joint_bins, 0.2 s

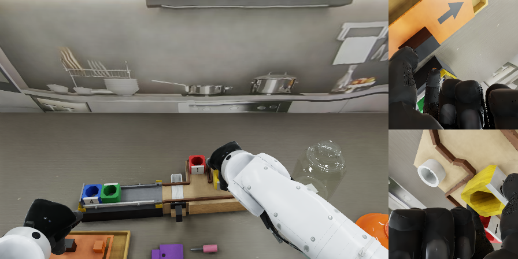R joints -59 -66 40 -83 -81 3 35, 543 -90 77, 0 0 -100, -99 -14 0, 40, tips -26 -124 179, -27 -183 179, -13 -137 112, 2 -131 102, 13 -132 90. L joints 92 -22 -47 -123 74 36 -33, 364 269 88, 6 -1 -100, 100 6 6, 31, tips -1 130 183, -3 176 182, 2 139 117, 13 138 107, 27 128 86. Camera 73 -8 682, 73 0 -68, 1 -100 1

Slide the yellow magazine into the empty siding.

131 125 128 133 128 127 126 0 128 128 128 128 128 128 128 128 128 128 128 128 128 128 128 128 128 128 128 128 128 128 93 128 128 128 128 128 128 128 128 128 128 128 128 128 128 128
